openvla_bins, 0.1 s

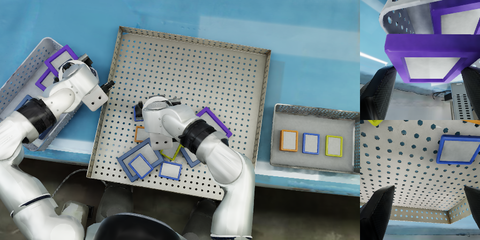R -51 -40 923, -5 -21 98, -99 10 -2, 74. L -258 -114 901, -36 -24 90, -75 64 -14, 65. Camera 966, 0 -19 -98

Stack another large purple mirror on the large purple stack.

124 129 129 128 129 128 223 124 130 130 129 126 122 153
